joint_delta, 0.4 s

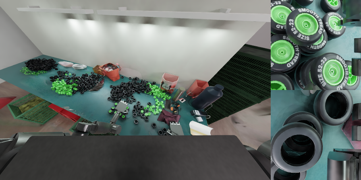R joints -125 88 -128 76 54 61 118, 267 -373 24, 0 1 -100, -77 64 0, 55, tips -59 -59 141, -73 -122 139, -49 -142 138, -6 -90 64. L joints -104 -111 -166 -4 -94 -65 36, 484 120 73, 0 0 -100, 100 9 0, 53, tips -58 79 131, -65 138 125, -45 167 129, -11 105 32. Torso joints 161. Base. Camera 59 -1 893, 66 -1 -75, 0 -100 0

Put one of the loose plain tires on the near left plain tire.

R501500500501501499496502t501500500i500501500m500501500r500500500 L500500500500500500500503t500501500i500500500m500500500r500500500 T496 B500500500
